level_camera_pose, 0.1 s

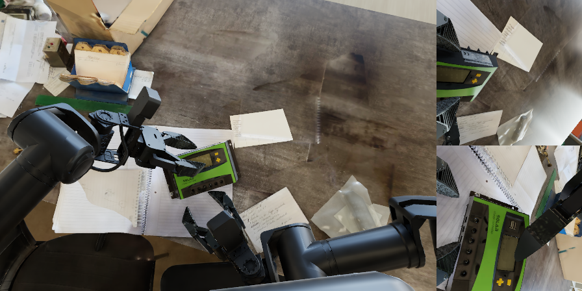R -49 767 139, -49 55 68, 81 0 58, 62. L -44 715 236, 78 63 3, 37 -41 -83, 64. Camera 800, 0 94 35, 100 0 0
R488692285451555568581500558062 L489679309578563503537459417064

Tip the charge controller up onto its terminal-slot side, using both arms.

R488691284451553569582500558062 L490676304577563505535465413062
